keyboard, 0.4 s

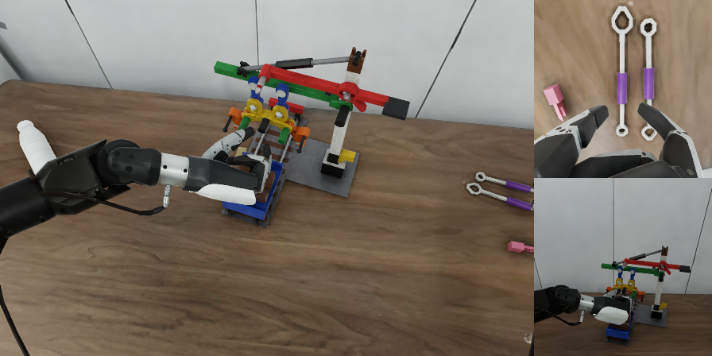R 495 698 334, 3 100 6, 38 -7 92, 31, tips -9 129 179, -6 181 173, -12 129 110, -34 125 105, -51 127 109. L -20 605 393, 38 5 92, 65 70 -31, 29, tips 53 131 170, 49 182 163, 41 132 105, 62 128 97, 78 128 96. Camera 759, -1 88 47, 100 1 0

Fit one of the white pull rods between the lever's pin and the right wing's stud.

R> d4 f12 s3 k1 e1 x2 L> z7
